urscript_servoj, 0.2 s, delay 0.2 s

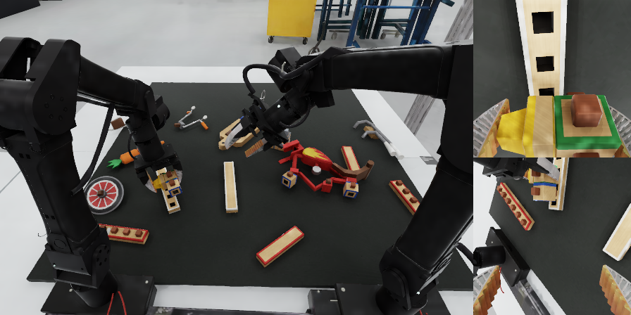R joints 34 94 76 -47 -41 14, 257 9 206, -8 72 -69, 43 -60 -67, 70. L joints -8 102 64 -56 11 -33, 279 218 63, -11 -18 -98, 44 -89 12, 63. Camera -195 -3 566, 75 4 -66, 4 -100 -1
servoj([0.5915, 1.6465, 1.3248, -0.8141, -0.7072, 0.2392]) # right
rq_move(57) # right
servoj([-0.1328, 1.7754, 1.1161, -0.9782, 0.1994, -0.5693]) # left
rq_move(78) # left

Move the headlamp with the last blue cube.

servoj([-0.1274, 1.7842, 1.0983, -1.0107, 0.1805, -0.5688]) # left
rq_move(195) # left
